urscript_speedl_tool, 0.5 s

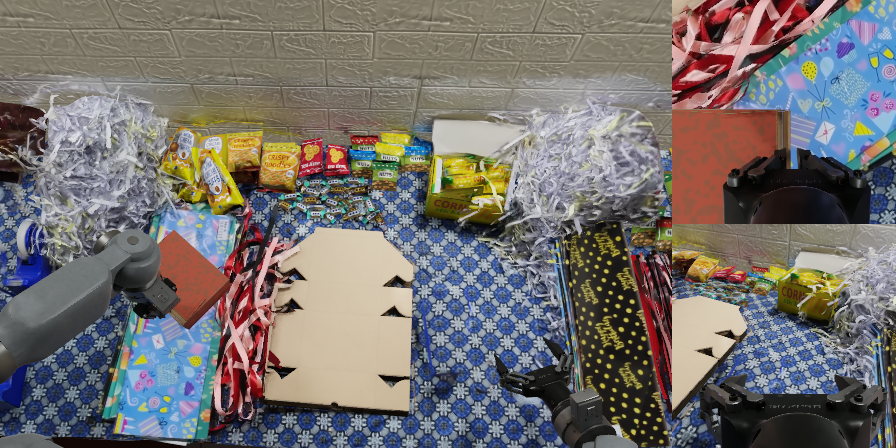R 340 1092 254, -22 58 79, 96 -4 29, 102. L -394 1167 346, -7 100 -2, -64 -6 -77, 13. Camera 1262, -2 90 43, 100 2 0

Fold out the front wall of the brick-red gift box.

speedl(in_tool([0.000, 0.000, 0.000, 0.00, 0.00, 0.00]), a=5) # right
rq_move(0) # right
speedl(in_tool([0.001, -0.013, 0.000, 0.00, 0.00, 0.01]), a=5) # left
rq_move(255) # left
